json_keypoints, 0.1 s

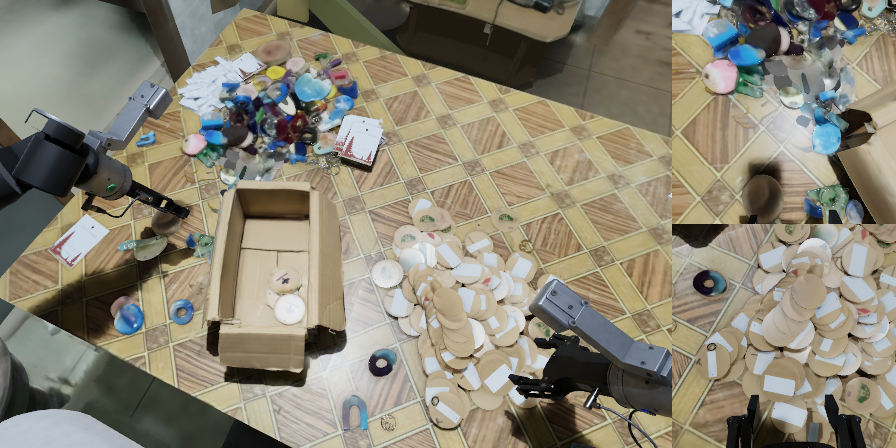R 381 -278 117, 15 41 -90, 94 -35 0, 62. L 404 365 102, 32 -3 -95, -7 -100 0, 68. Camera 151 -69 762, 45 19 -88, 39 -92 0
{"right": {"points": [362.7, -327.3, 224.9, 342.8, -263.4, 117.2, 419.5, -291.7, 117.2]}, "left": {"points": [365.6, 368.1, 215.9, 401.5, 321.0, 102.7, 407.4, 408.9, 102.2]}}

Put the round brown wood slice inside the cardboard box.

{"right": {"points": [362.7, -327.3, 224.9, 342.7, -263.4, 117.2, 419.5, -291.8, 117.2]}, "left": {"points": [358.5, 392.9, 178.5, 396.1, 351.5, 63.4, 387.8, 440.3, 63.3]}}
